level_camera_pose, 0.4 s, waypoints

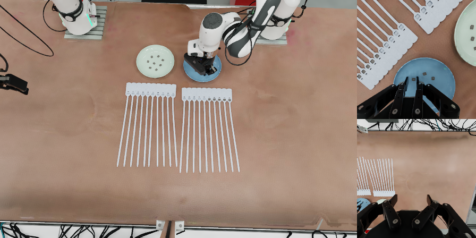R -497 614 289, 0 100 9, -100 -1 5, 89. L 141 987 581, 1 100 -1, -67 2 74, 28. Camera 1022, 1 95 31, 100 -1 0
R376653322500600509400499505089 L535747395501600499433502574028

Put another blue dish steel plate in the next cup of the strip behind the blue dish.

L537751398501600497436503577027
